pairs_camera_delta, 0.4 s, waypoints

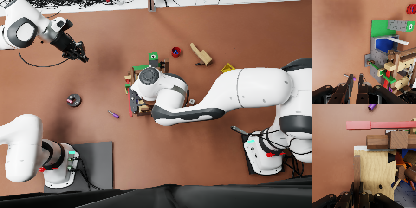R -14 22 1044, 3 34 94, -14 -93 34, 11. L -349 -218 1046, 53 45 72, 85 -29 -44, 15. Camera 1171, -1 -35 -94

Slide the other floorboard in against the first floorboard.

R: position x=-1 y=-11 z=+5 rotation rx=-0.7 ry=-0.5 rz=-0.9 grip=-11 | L: position x=+0 y=+0 z=+0 rotation rx=-0.1 ry=+0.0 rz=+0.0 grip=+1
